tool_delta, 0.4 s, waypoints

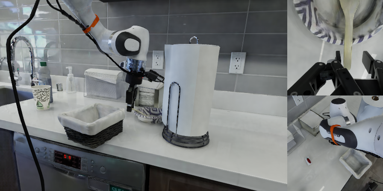R -52 240 750, -10 99 -2, -14 -3 -99, 43. Camera 290, 1 23 97, 100 -3 0

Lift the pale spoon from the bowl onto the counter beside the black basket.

R499495502503499503457
